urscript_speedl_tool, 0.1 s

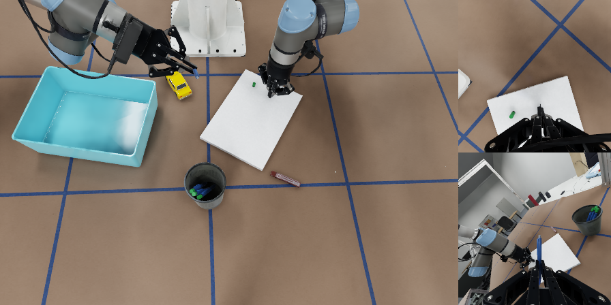R -66 574 482, 85 49 -16, -49 65 -58, 9. L 170 770 554, -1 100 0, 67 0 -74, 3. Camera 802, 4 91 41, 100 -5 0

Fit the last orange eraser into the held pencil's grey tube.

speedl(in_tool([0.000, 0.000, 0.000, 0.00, 0.00, 0.00]), a=5) # right
rq_move(254) # right
speedl(in_tool([-0.114, -0.009, -0.130, 0.12, -0.47, -0.44]), a=5) # left
rq_move(254) # left
